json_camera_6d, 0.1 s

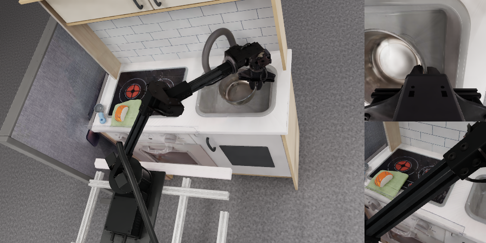R 215 -107 947, 20 42 88, 96 10 -26, 5. Camera 914, -36 -44 -83
{"arm": {"position": [0.215, -0.107, 0.947], "rotation": [0.195, -0.901, 0.388, 0.960, 0.095, -0.262], "gripper": 0.005}}

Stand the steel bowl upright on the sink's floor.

{"arm": {"position": [0.211, -0.092, 0.987], "rotation": [0.206, -0.887, 0.413, 0.963, 0.109, -0.246], "gripper": 0.000}}
